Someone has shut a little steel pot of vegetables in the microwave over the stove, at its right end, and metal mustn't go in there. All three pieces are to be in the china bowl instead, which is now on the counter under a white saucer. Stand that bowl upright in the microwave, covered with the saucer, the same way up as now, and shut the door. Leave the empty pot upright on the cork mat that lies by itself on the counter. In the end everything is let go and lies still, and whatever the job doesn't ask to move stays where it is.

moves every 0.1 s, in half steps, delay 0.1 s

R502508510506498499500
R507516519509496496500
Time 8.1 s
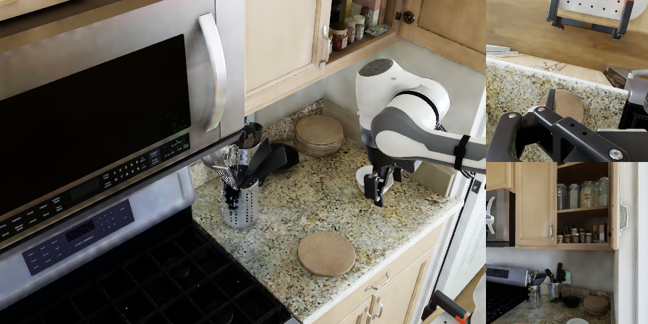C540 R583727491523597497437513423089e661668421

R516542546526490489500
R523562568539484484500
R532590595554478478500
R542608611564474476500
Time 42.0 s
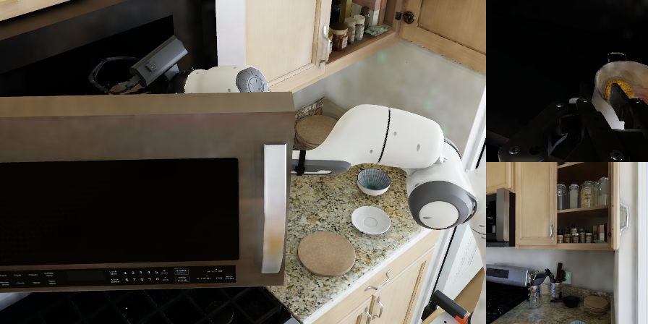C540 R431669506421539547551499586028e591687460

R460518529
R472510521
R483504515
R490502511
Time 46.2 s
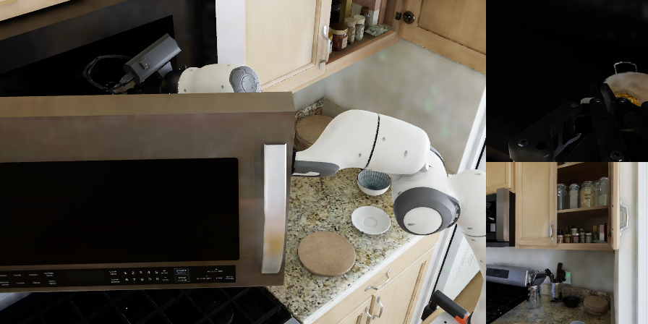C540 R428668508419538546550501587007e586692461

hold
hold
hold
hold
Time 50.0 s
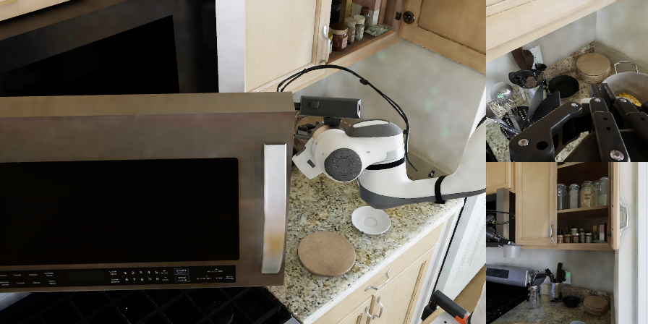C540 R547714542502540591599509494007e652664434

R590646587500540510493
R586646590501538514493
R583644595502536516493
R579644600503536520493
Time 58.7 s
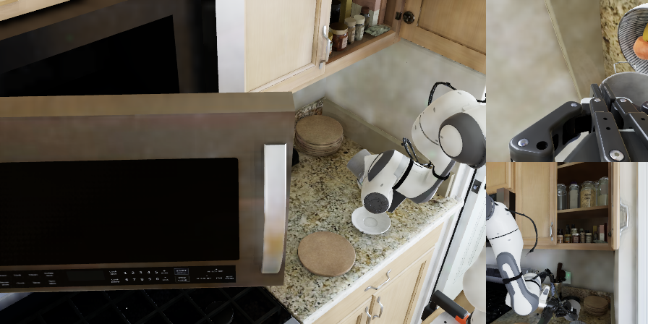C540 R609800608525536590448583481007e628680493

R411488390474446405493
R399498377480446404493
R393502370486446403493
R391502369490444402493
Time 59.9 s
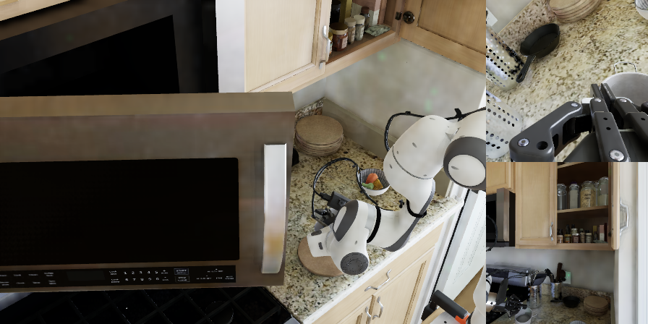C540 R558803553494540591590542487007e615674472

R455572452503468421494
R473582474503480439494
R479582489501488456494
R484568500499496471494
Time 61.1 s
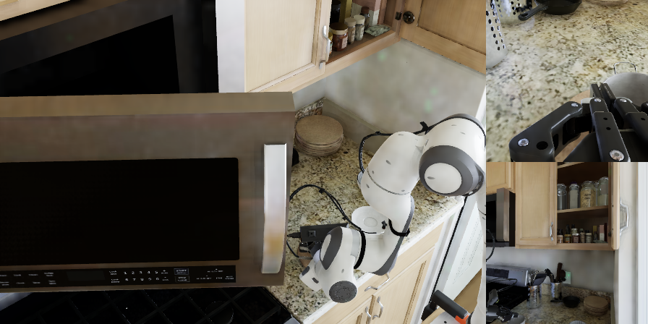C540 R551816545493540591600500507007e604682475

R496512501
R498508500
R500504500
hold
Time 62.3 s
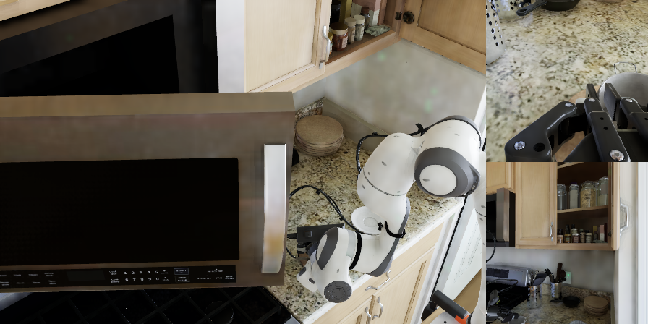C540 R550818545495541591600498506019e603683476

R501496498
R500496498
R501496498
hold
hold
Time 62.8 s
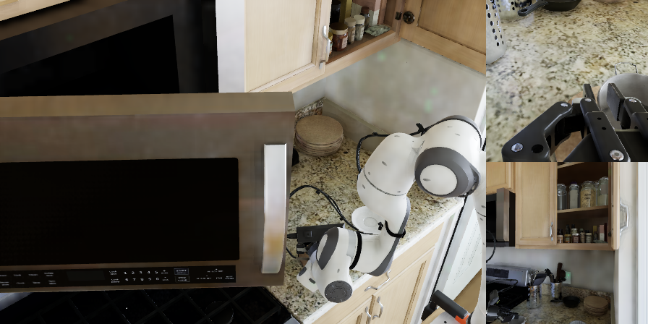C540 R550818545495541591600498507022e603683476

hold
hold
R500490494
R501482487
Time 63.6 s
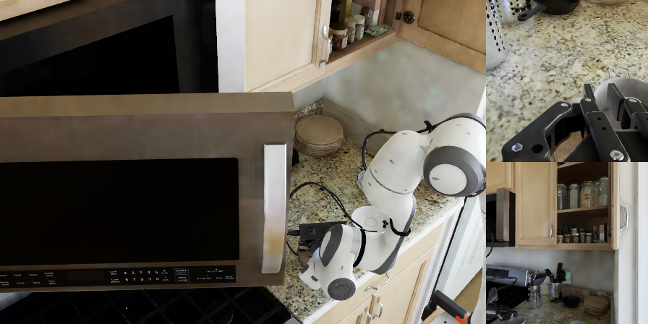C540 R552813543495542591600501505022e607679473

R599470622480532493500
R610492652475536492500
R606504661473536490500
R596512661473536492500
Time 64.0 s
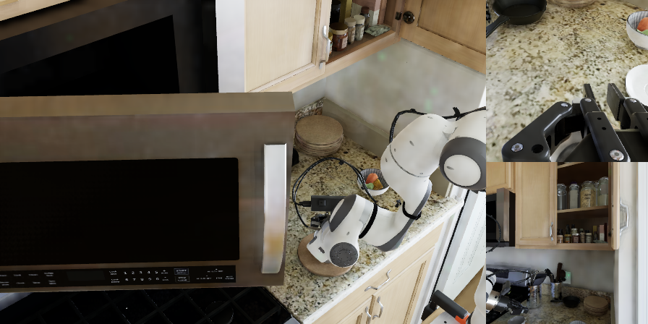C540 R566807559508550586600500490022e616674474

R582516655473534492500
R573522651473532492500
R558530632476526494506
R546534616478522495506
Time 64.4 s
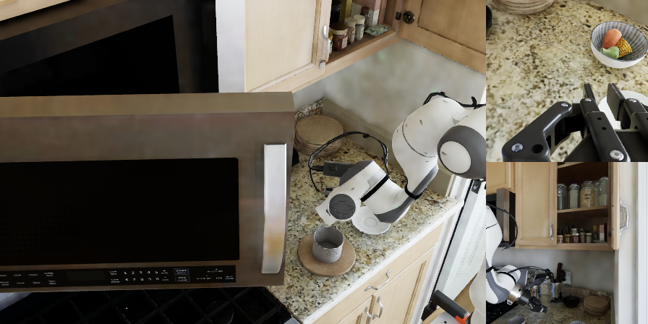C540 R582805581525558577596496473022e620676481

R528534586482514494508
R516532562486510495500
R501530537491504496500
R493528520493502496500
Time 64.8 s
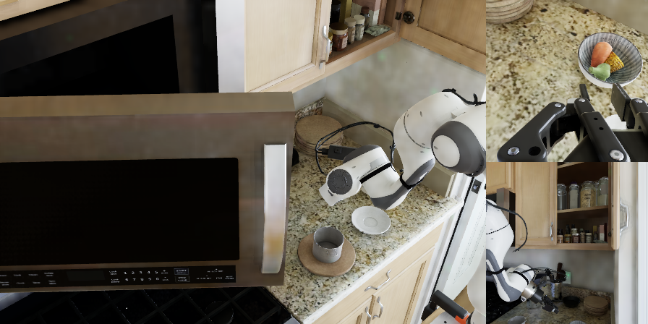C540 R589806593531563572593493465031e621679487

R491524513493500496500
R492522510493500496500
R492520510493500496500
R492520510493502498500
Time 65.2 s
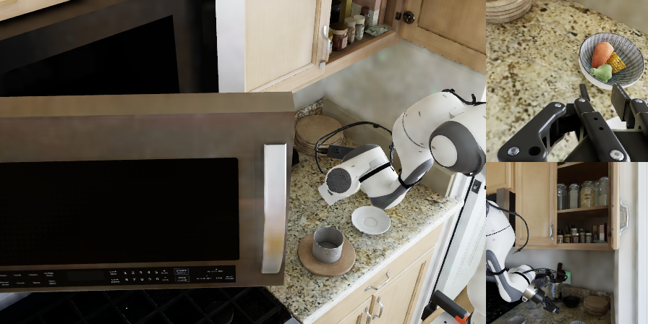C540 R589807594532563571593493465031e620680489

R494518510495500497500
R494514508
R497508503
hold
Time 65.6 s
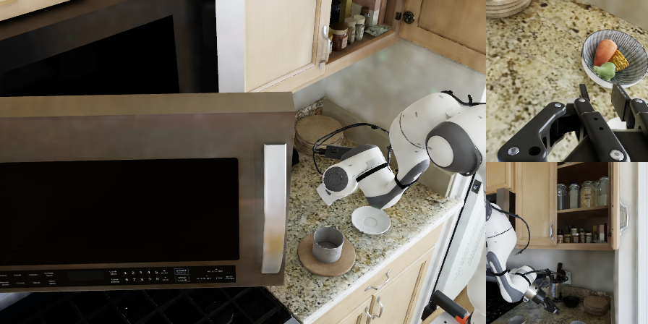C540 R588809595532564569593491465031e620682490

hold
R504494499
R504494499
R503496497
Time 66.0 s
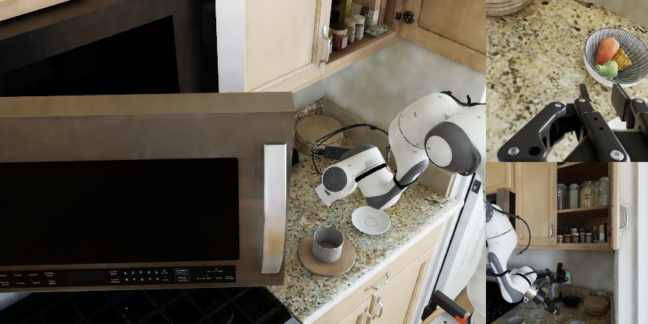C540 R587810596532565569593491465031e619682491

R503496497
R501496498
R503496497
R503496497
R503496497
R506498509505500497500
R509502520511500493500
R517510551523498486500
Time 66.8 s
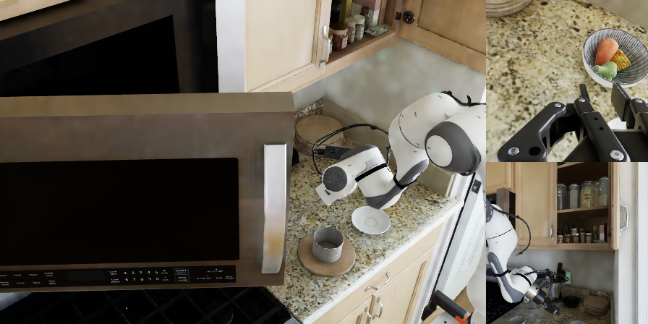C540 R588809596533564569593490465031e619683491

R519522578534496479500
R519536594538496478500
R515548601538496478500
R511554592530498486500
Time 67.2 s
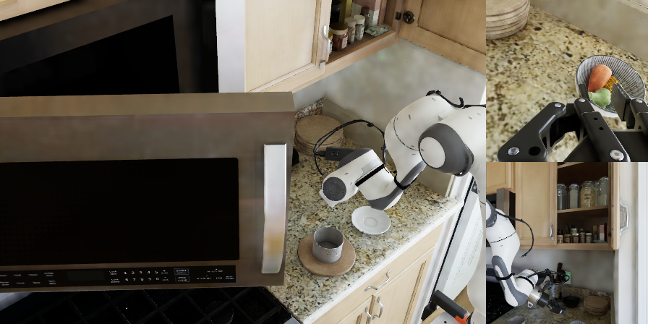C540 R593809604538550578592484465031e617687495

R506554583521498493500
R506552573514498499500
R506546566510498500500
R504544557509496502500
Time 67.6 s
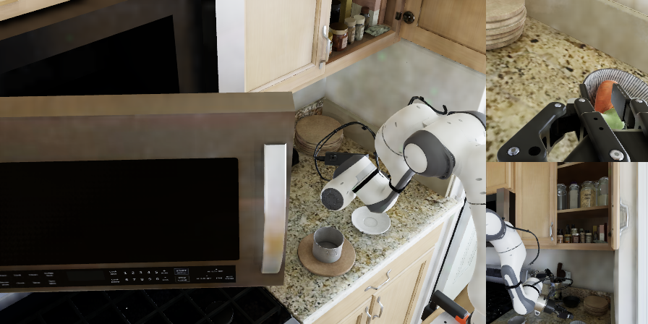C540 R597816614541542581591482463031e613696502

R502548551507496502500
R501548543505496503500
R499546537505496505500
R495536530503496505500
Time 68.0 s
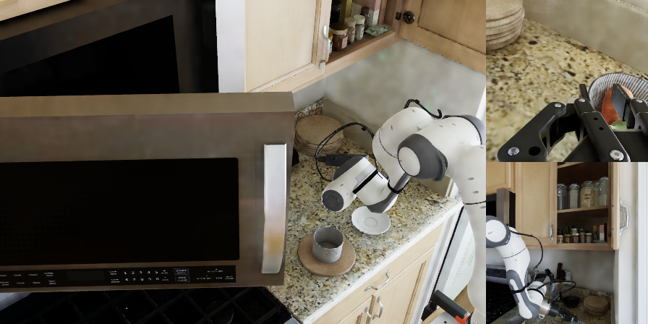C540 R599820619541540582591481463031e612701505

R493528522503496505500
R492520516503496505500
R491516515503496505500
R491514513503496505500
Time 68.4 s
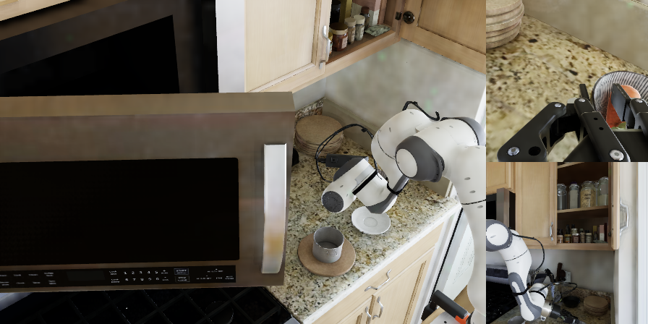C540 R599823621541540582591482463031e611704507

R491514513503496503500
R494514510
R496510507
R495506503
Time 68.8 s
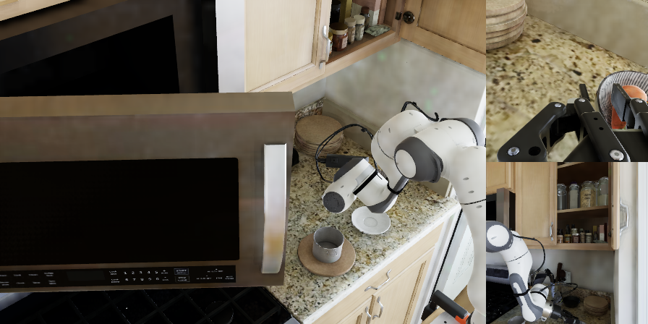C540 R599824622540540583592483464031e611705507

R494500501
R496496499
R498496499
R501496498
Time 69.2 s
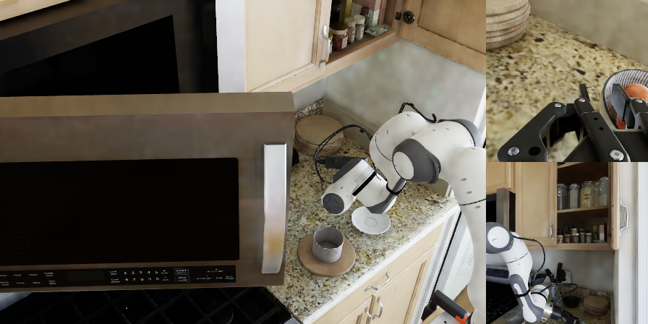C540 R598825623539539583592484464031e610706508

R503496497
R503498497
R503498497
R501498498
R501498498
R501498498
R501498498500500500469
R501498498500500500469
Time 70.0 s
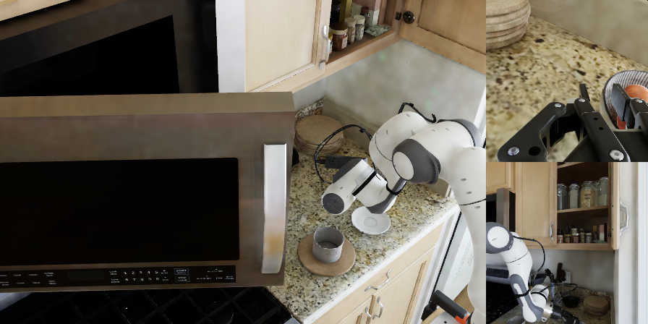C540 R598825623539539583592484464030e610706508

R501498498500500500472
R501498498500500500481
R501498498500500500490
R501498498500500500492
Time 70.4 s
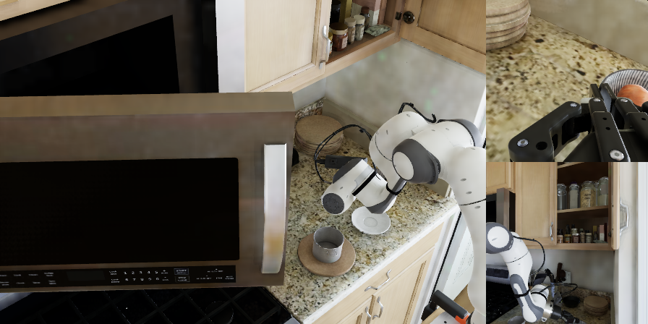C540 R598825623539539583592484464008e610706508

R501498498500500500492
R501498498500500500492
R501498498
R501498498
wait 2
R501492498
R500484500
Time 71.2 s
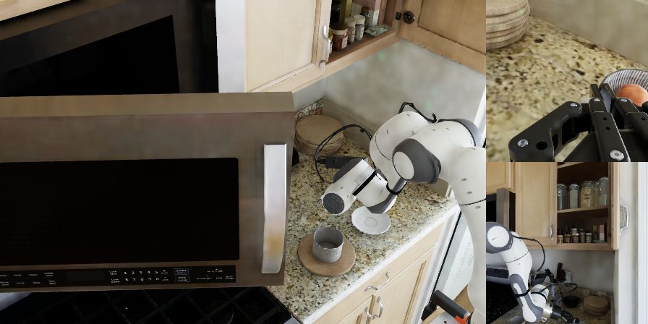C540 R598824623539539583592484464008e610705507

R500470500
R498454500
R499452502
R500456500
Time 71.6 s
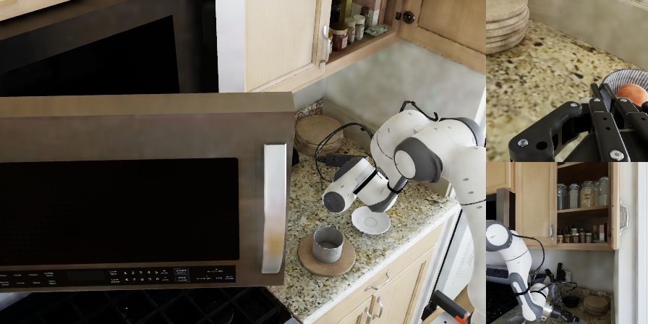C540 R598822622539539584592484464008e611704507

R500470500
R500482500
R500490500
R500494502
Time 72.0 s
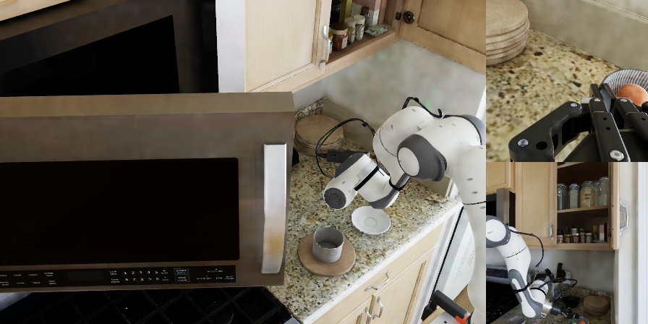C540 R598818622539538584592486464008e612701505

R500496502
R499494504
R499494504
R499494504
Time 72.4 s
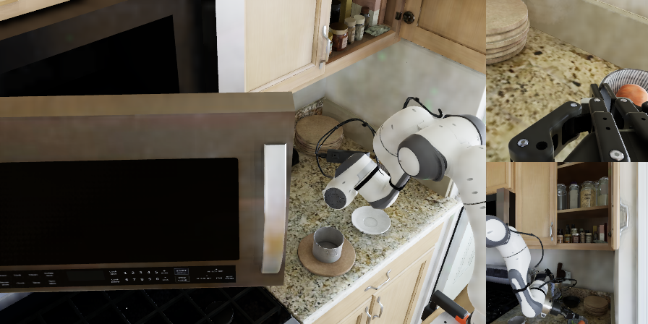C540 R598817622539539584592485464008e612701505

R501498504
hold
hold
R501502504
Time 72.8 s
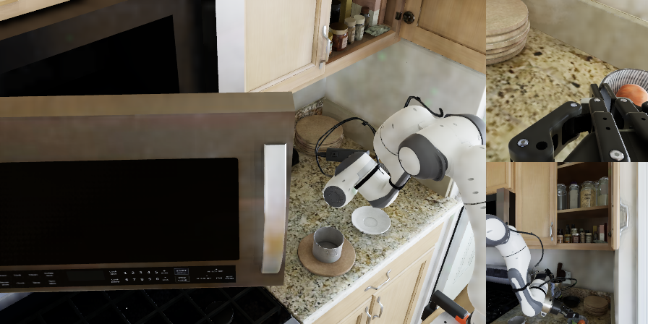C540 R598817622539539583592484465008e612700505

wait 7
R500504500
R500492500506500499493
R500482500509500496493
R500450500524500490493
R498418500539500482493
R495390497550500477493
R491378490556498478493
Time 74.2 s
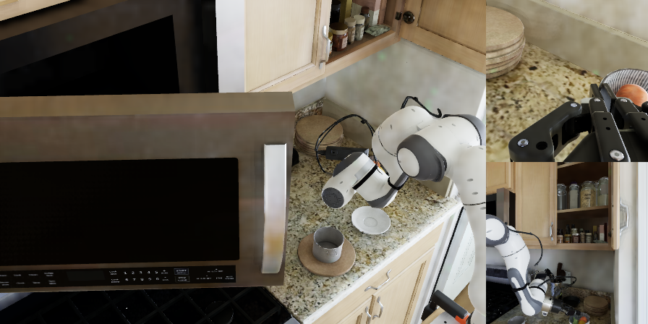C540 R599811624542529586590481462008e610700504

R492370485560496477493
R494366483561494479493
R498372482555492499493
R498380482550488518493
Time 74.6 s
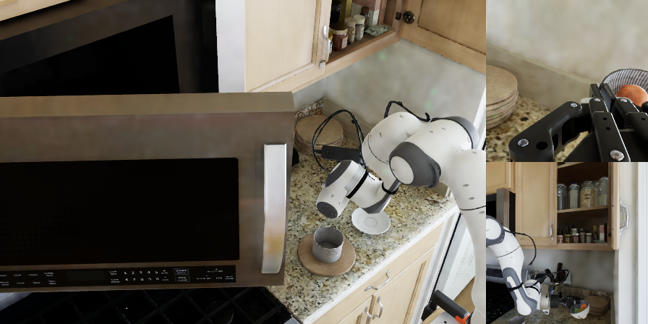C540 R598794624545500589588481456008e605700500

R500402482535482543493
R503418479525478560493
R504436476507476568493
R509450477491476572493
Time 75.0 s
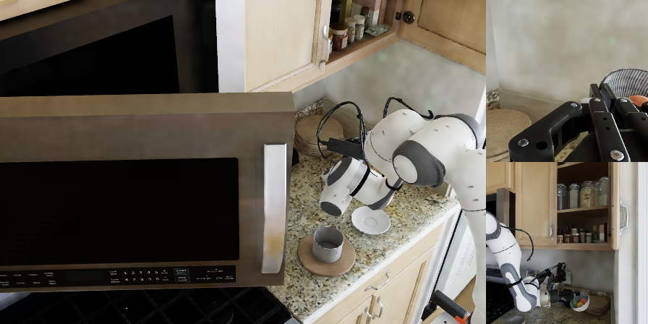C540 R598783624541493591591505459008e607695496

R511460479474476570493
R514464480465478566493
R509478479456482538493
R505492478453486512493
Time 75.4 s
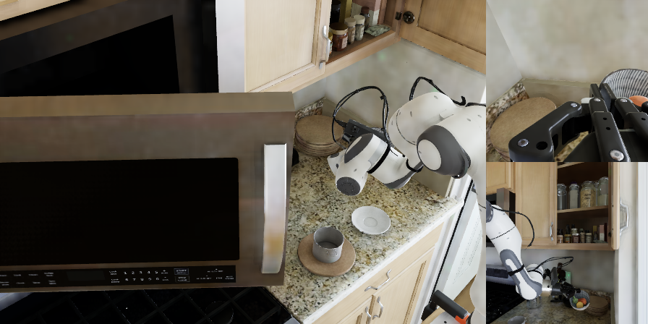C540 R599779625530519593589529465008e617684491

R497510480457492478493
R489526482462496454493
R481534490467498444493
R477536498471498443493
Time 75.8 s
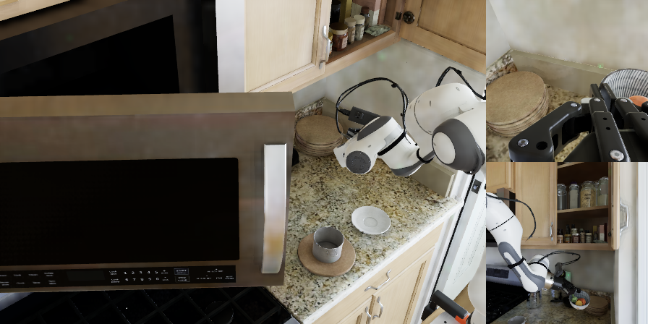C540 R601780623530538588592513463008e623679489

R480528503480498453493
R487522505487500464493
R493512506494500477493
R498504507499500486493
